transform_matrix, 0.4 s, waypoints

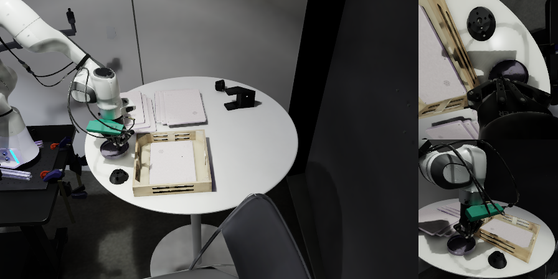R 467 -98 29, 0 -1 -100, -97 22 0, 2. Camera 828 -1202 1006, 0 76 -65, 100 0 0
matrix: -0.223 -0.975 -0.004 0.467 -0.975 0.223 -0.008 -0.098 0.009 0.002 -1.000 0.029; gripper: 0.002

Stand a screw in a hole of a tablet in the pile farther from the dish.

matrix: -0.222 -0.975 0.000 0.465 -0.975 0.222 -0.008 -0.097 0.007 -0.001 -1.000 0.029; gripper: 0.001
